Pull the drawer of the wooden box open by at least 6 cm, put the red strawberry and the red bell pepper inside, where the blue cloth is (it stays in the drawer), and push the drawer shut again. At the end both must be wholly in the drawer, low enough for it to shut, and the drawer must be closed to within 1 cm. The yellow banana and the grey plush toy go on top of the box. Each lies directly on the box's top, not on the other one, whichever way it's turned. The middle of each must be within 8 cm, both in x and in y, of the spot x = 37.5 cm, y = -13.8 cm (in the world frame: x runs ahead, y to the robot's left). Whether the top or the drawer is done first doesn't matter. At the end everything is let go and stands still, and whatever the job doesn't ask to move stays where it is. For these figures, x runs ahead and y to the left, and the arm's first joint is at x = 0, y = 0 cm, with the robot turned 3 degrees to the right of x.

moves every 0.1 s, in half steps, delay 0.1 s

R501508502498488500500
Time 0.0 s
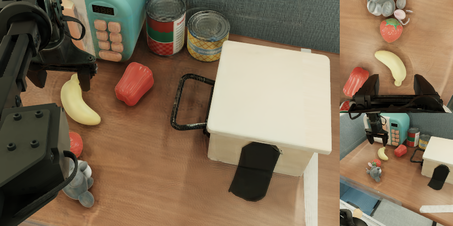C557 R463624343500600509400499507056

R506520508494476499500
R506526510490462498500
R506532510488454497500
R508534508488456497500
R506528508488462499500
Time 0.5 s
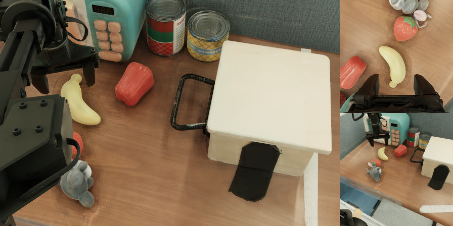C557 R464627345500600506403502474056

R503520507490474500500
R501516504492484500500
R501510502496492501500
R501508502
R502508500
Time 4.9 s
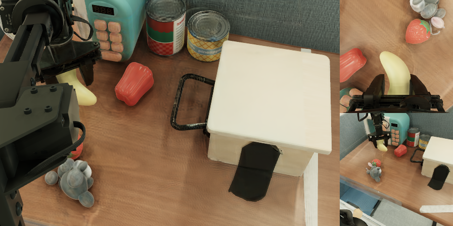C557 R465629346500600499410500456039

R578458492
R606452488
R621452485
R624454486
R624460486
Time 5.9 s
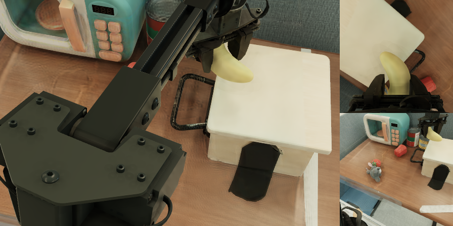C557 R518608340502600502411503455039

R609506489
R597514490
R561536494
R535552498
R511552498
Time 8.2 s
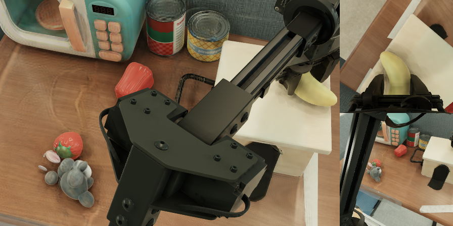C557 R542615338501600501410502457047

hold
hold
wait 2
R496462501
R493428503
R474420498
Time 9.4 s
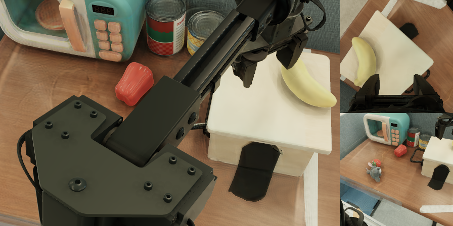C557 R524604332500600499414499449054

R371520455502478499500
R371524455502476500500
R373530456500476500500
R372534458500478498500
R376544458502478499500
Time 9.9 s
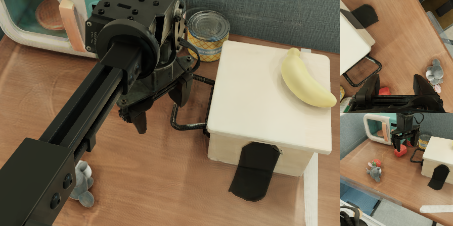C557 R493612322500600499425499434054

R381550457502476500500
R404556463500478500500
R423560469500480500500
R459556482500490500500
R486554490
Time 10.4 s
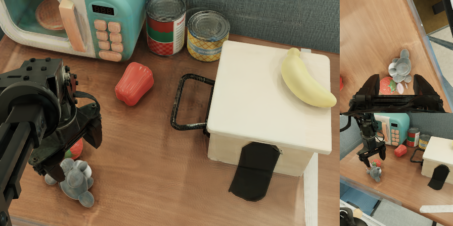C557 R469625314500600502437502422054

R497534495
R499516496
hold
hold
R498516500
R498532501
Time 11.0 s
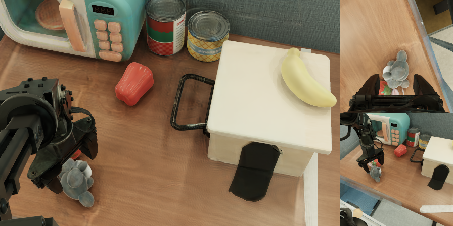C557 R468631314501600502438502421054

R501542496
R499544496
R499534498
R499524496
R499512498500500500467
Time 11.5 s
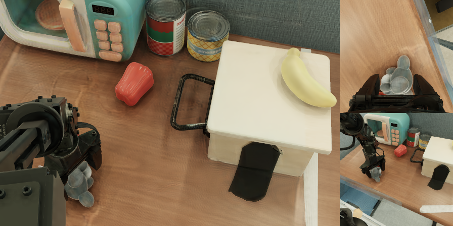C557 R468639314501600502437502422054

R499504498500500500467
R498502500500500500479
R498502500498500500486
R499502498498498500486
R499502498500498502486
R499476504
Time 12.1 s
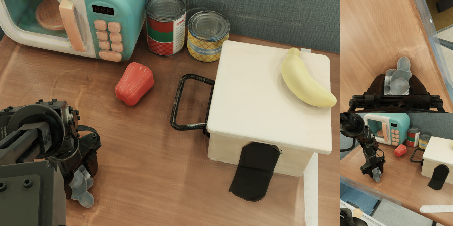C557 R468640314501600502437502422037

R498452508
R498438508
R499432514
R500448508
R503464507
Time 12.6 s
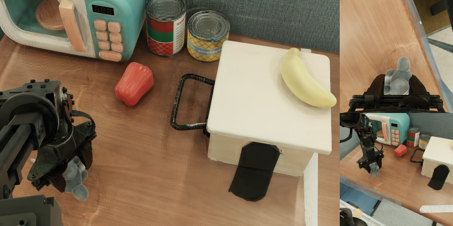C557 R468632313500600498438498422037

R503480505
R503486505
R501490502
R501490504
R501492504
R503492505
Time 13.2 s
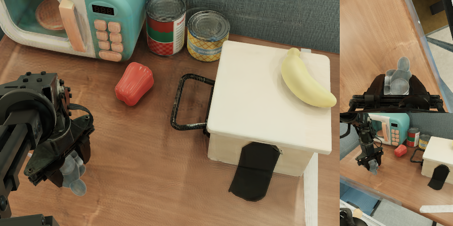C557 R467629313500600499438499422037

R501494502
R502496500
R500498500
hold
hold
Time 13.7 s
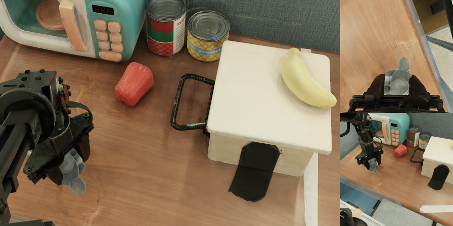C557 R467628314500600500438499422037

R521486505499510498490
R543474510500518498490
R576464518502532500490
R600462522500540500490
R611468524500546500490
R611474524502546500490
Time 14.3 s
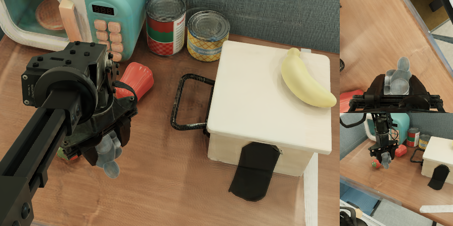C557 R482620317500600500421500438037

R612474522500546500490
R610478522498546500490
R611478524498544500490
R614478523498546501490
R604484520498542501490
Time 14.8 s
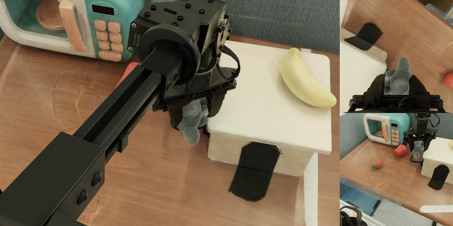C557 R509611324501600502404502472037

R592492520498536501490
R565510513498524501490
R543524508498516501490
R518536504498508501490
R503542503
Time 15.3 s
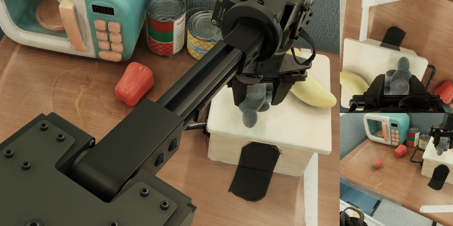C557 R525610327501600501400501494037

R498532501
R496520499
R498514500
R500514500
R500514500
R500512498
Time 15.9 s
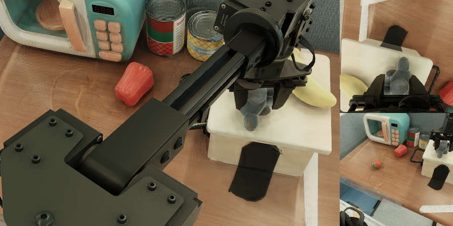C557 R526613328501600502400501495037

R500508498
R500506500
hold
hold
hold
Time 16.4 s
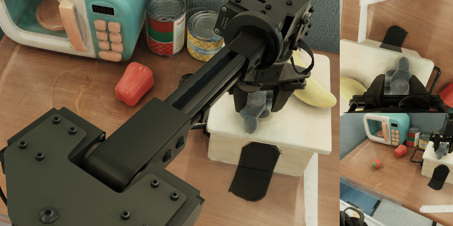C557 R526614328501600501400501496037

hold
R500500500500500500520
R500500500500500500520
R500500500500500500514
hold
hold
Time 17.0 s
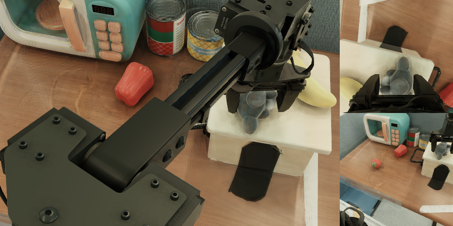C557 R526614328501600501400501496054

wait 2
R498462500
R496424501
R488408507
R480410516
R453444532503512497500
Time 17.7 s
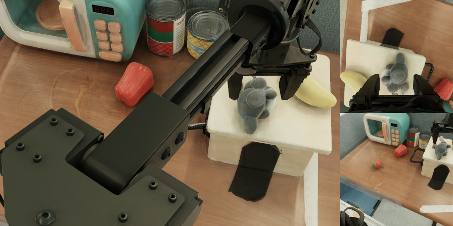C557 R525605328498600498400498497054

R431478549503524497500
R411516563500530498500
R405534570502536499500
R405548570502536499500
R407558564500536500500
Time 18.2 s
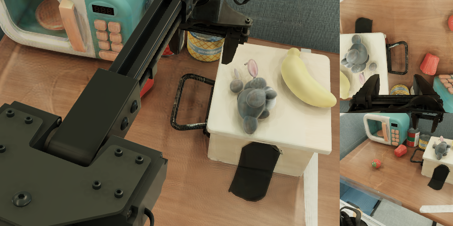C557 R506604340500600500404500527054

R412562557500536500500
R415566554500536500500
R433568540500532500500
R450568527500526500500
R479558511500514500500
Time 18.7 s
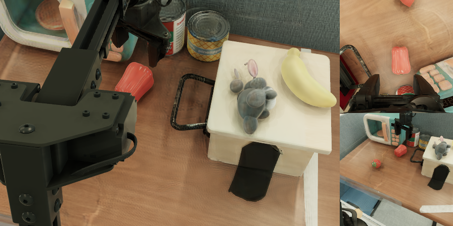C557 R487620353499600501419499559054

R497552497
R501530494
R500510498
hold
hold
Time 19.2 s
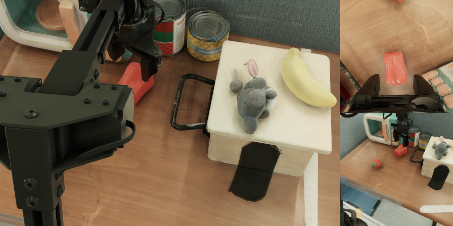C557 R485628354499600501421499562054

R504516501
R506532499
R505544495
R503548495
R503536497
R502524499
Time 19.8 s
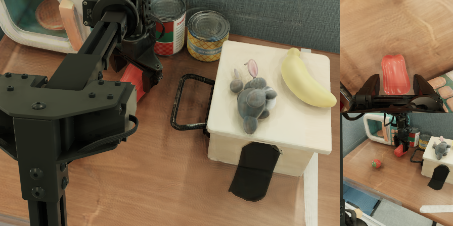C557 R486636354499600501422499562054

R502510500500498498472
R502504499500498498472
R500502498498498500482
R500500498498498500485
R500500498500500500485
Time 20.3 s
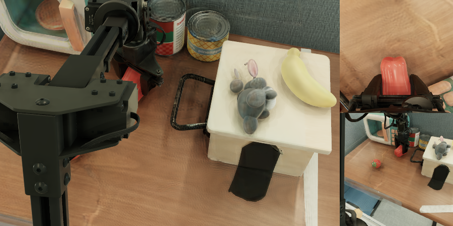C557 R486638354500600501422499562042

R500500498500500500485
R501470502
R501442504
R501430504
R502424511
R500440508
R501464504
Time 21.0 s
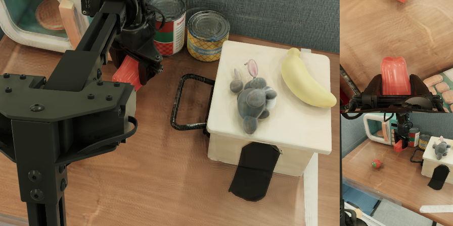C557 R486630353500600498421501562042

R501480502
R501482502
R501484502
R501484504
R501484504
R501486502
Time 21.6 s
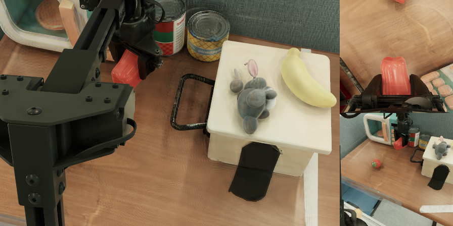C557 R486628353500600498421501562042

R501490502
R502494500
hold
hold
hold
